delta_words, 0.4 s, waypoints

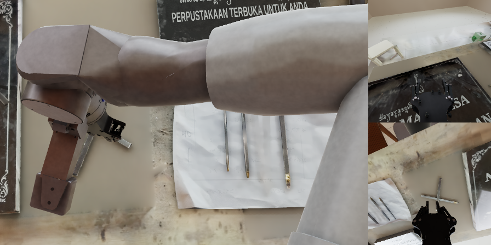R -128 694 159, -1 100 0, -95 -1 30, 23. L -533 619 294, 16 57 81, 98 2 -21, 70. Camera 757, 1 97 25, 100 -1 0

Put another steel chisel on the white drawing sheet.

R left 34 down 21 away 4 cw 2 open 1
